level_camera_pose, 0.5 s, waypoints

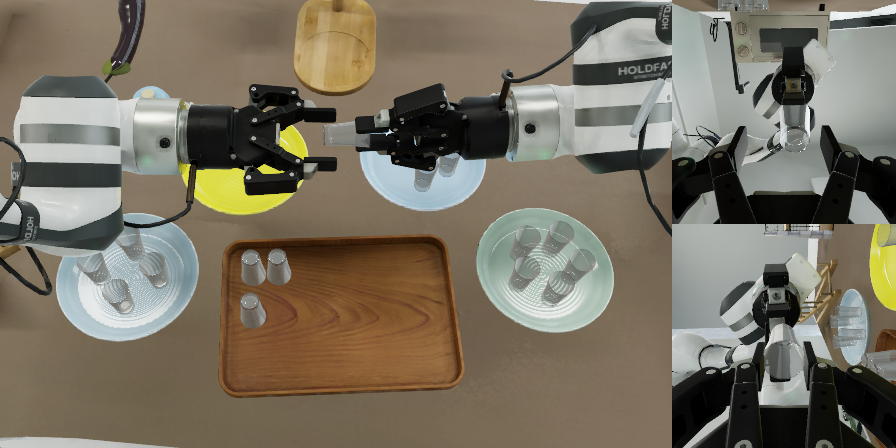R 50 656 486, -100 4 -6, 4 100 -2, 33. L 10 652 475, 100 2 1, -1 -1 100, 68. Camera 850, 2 87 49, 100 -2 0
R513664371400504494504600498033 L503663369600502501499499600068

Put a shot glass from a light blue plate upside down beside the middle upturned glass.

R513664372400500498500600499000 L505664372600500502498500600068
